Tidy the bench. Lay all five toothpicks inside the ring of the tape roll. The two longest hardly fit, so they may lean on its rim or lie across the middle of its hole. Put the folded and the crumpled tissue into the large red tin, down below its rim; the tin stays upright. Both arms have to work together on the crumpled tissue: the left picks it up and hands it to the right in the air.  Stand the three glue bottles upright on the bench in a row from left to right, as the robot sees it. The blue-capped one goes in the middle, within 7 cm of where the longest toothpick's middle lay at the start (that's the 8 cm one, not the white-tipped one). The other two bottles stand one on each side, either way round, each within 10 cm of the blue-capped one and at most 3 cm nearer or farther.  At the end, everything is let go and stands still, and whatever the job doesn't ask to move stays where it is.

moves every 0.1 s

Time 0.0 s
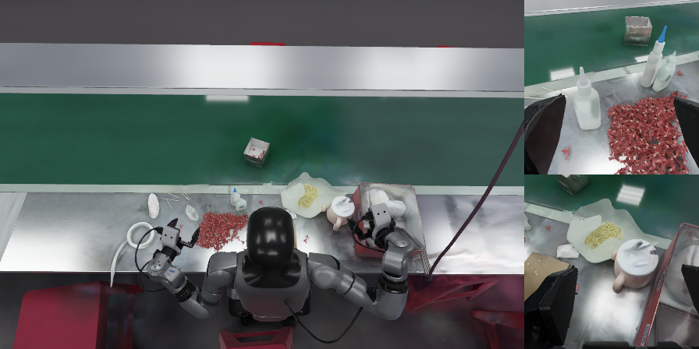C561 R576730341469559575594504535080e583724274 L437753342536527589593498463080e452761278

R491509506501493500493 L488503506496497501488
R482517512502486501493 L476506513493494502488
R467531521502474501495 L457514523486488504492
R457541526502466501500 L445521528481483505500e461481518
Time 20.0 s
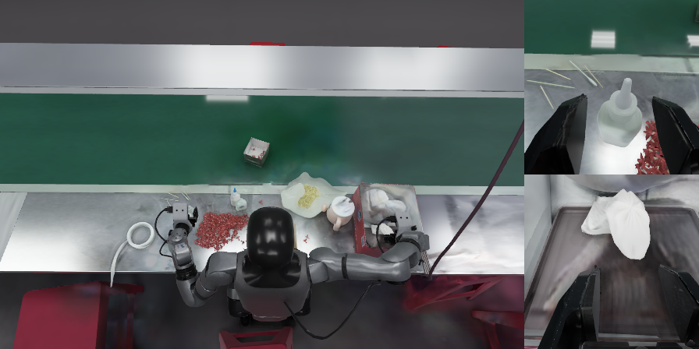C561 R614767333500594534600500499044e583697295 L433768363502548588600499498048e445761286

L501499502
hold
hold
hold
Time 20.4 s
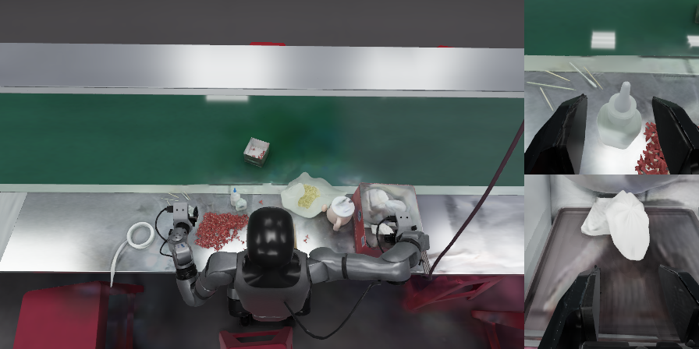C561 R614767333500594534600500499044e583697295 L433767363502548588600499498048e445761287

L500500500500500500460
L500500500500500500460
L500500500500500500466
L500500500500500500484
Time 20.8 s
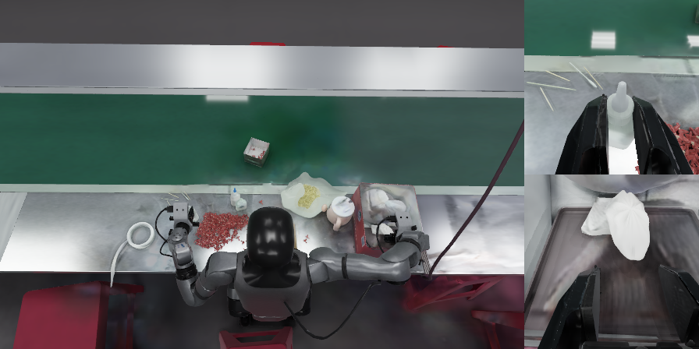C561 R614767333500594534600500499044e583697295 L433767363502548588600499498017e445761287

L498489501500500500484
L495478503500500500484
L478474510
L464479516500499498490
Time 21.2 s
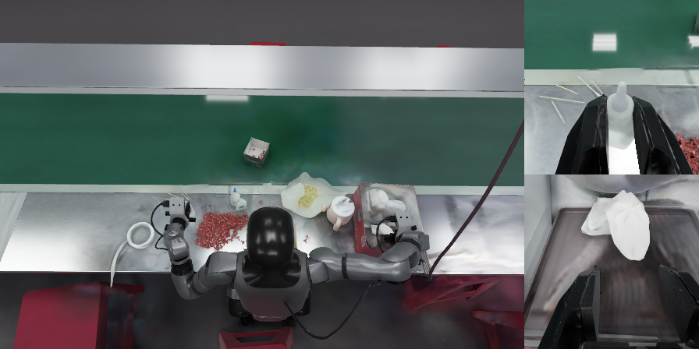C561 R614767333500594534600500499044e583697295 L429760366501548588600501498017e440758292

L449488521500495498490
L442493524501492498490
L437501523500489499490
L436505521500486499490
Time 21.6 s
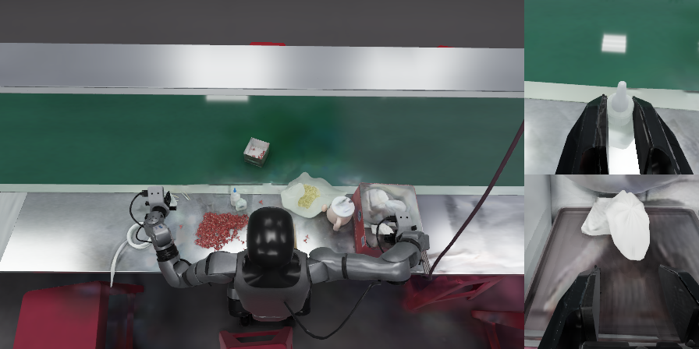C561 R614767333500594534600500499044e583697295 L410758375494547588600500507017e433751301

L438506518500486499490
L440506516499488500490
L450510512499491500490
L460516508499493500490
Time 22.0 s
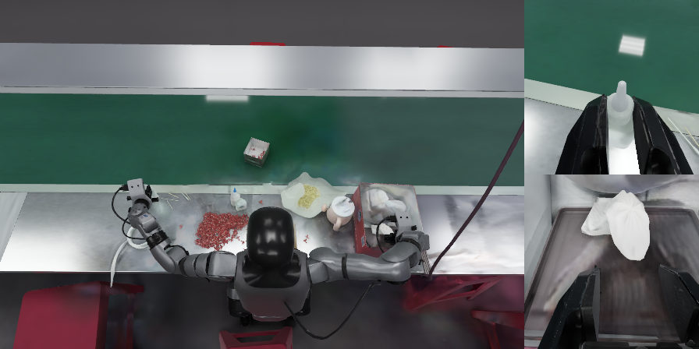C561 R614767333500594534600500499044e583697295 L393759381483547586598499519017e430745309

L477520504499496500490
L487517502
L495513501
L499510502
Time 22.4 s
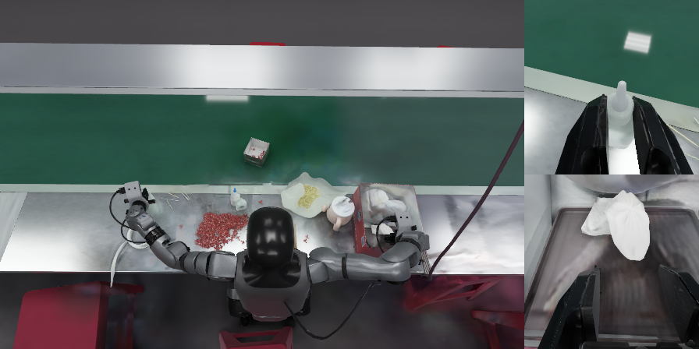C561 R614767333500594534600500499044e583697295 L387767382480549585597499523017e430744313

L500504502
L500501502
hold
hold
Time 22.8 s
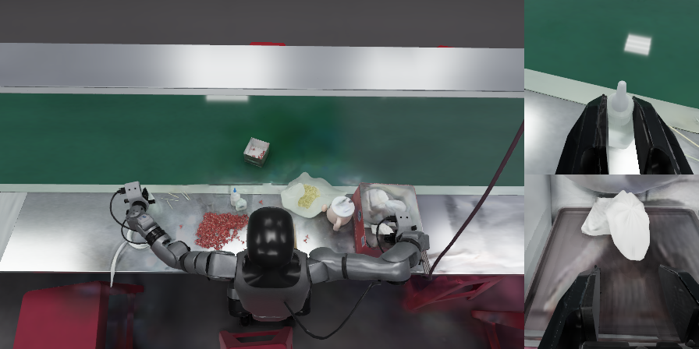C561 R614767333500594534600500499044e583697295 L387767382480548585597500523017e431744313

hold
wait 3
R498492504504496500500 L501501500500500500520
R497484509508491501500 L501501500500500500519
R495472515514484501500 L504493489500500500516
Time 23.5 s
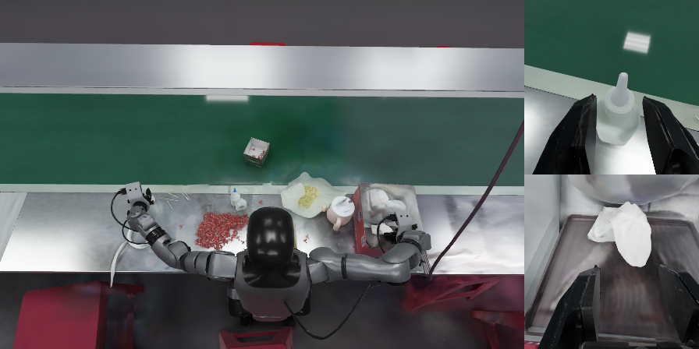C561 R613764336497592540600501505044e582697294 L387769381481550585597499523034e431745312

R495466518517480502500 L506481479
R496465517517480502500 L514488475500494500500
R496470514515482502500 L521498478499487498500
R498478509511487502500 L533520488493478495500
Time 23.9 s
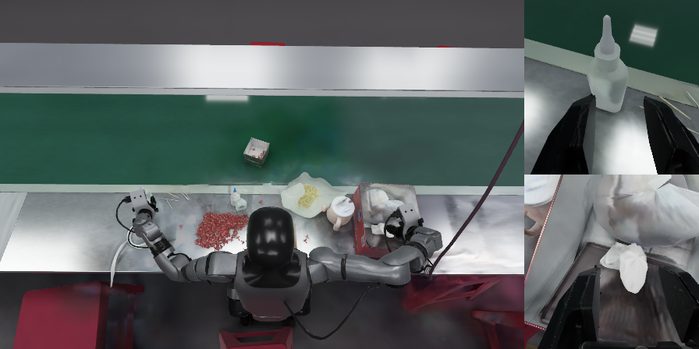C561 R611753341484583554596501527044e582697293 L393771373474554580595499532035e434751305

R498485507508491502500 L538531495488472495500
R499491505505496502500 L539535502486475494500
R500495502503499501500 L534533503485480495500
L517525501489487498500
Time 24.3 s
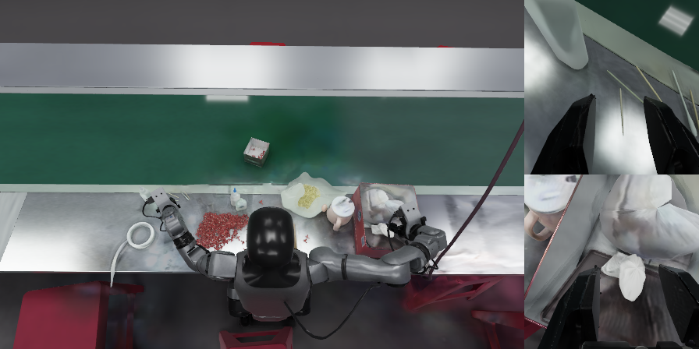C561 R611750342480580557594501533044e582697293 L407782375460567563583497556035e446761313

L508522499493493500500
L499512498497497502500
L500505501
hold
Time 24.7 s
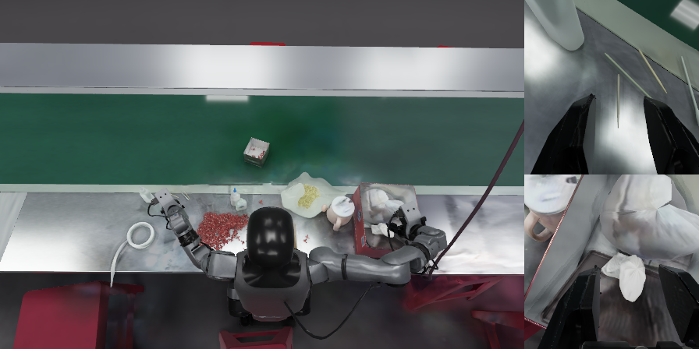C561 R611750342479579557594501533044e582697293 L408786375458570558580499560035e449762315

hold
hold
L500502501500500501495
L498505502500500500495
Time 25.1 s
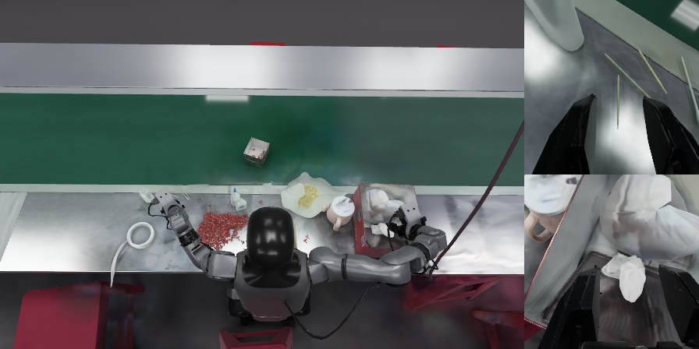C561 R611750343479579558594501533044e582697293 L408787375457569558580500560032e449762315

L498507502500500500494
L498508503500500500494
L497506502501500501494
L499507501500500500494
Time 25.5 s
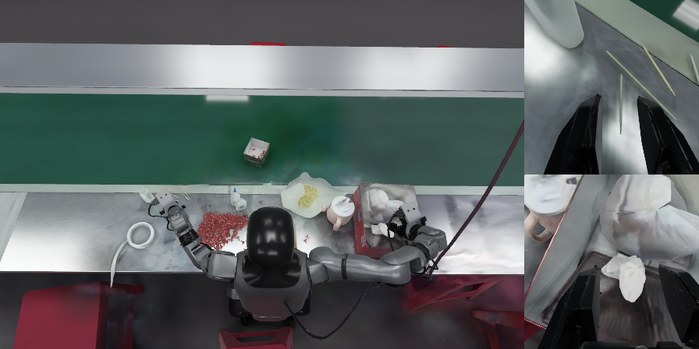C561 R611750343479579558594501533044e582697293 L407789375456569557580500560024e449762315

L500507501500500500494
L501508501500500500494
L501506501501501500494
L501505500500501500494
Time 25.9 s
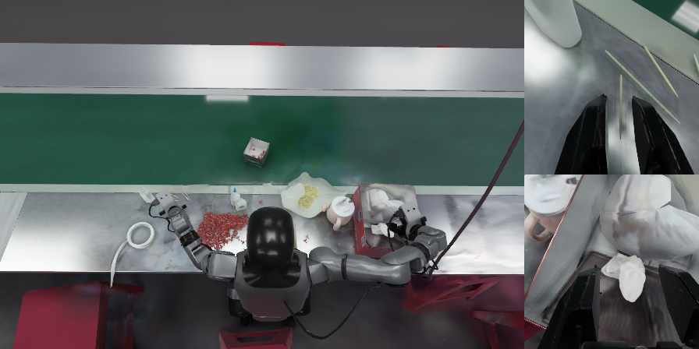C561 R611750343479579558594501533044e582697293 L407791376456568559580500560016e449763314

L501505499499500499494
L501505498498500499494
L502505498498500499495
L502505498498500499495
